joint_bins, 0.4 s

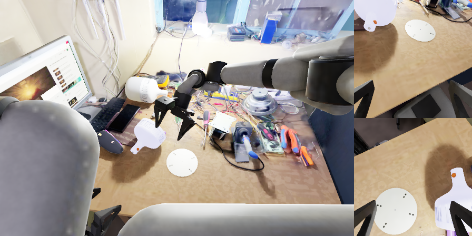R joints -67 7 -80 -54 24 -26 -78, 437 93 170, -53 38 -76, 58 81 -1, 89. L joints -21 107 -94 -120 42 -48 -6, 227 249 137, 66 -57 -49, -55 -81 21, 90. Torso joints 652. Base. Camera 64 61 617, 70 1 -72, 1 -100 0

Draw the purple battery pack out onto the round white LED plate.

128 128 128 128 128 128 128 252 128 128 128 128 128 128 128 253 128 144 129 128
